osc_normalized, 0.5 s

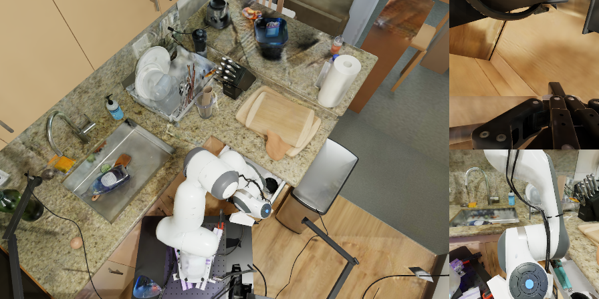R 267 -173 65, 39 48 -78, 7 84 54, 0. Camera -203 -154 1617, 45 0 -89, 0 -100 0

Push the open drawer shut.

[0.224, -0.145, 0.000, -0.112, -0.046, -0.069, 0.99]
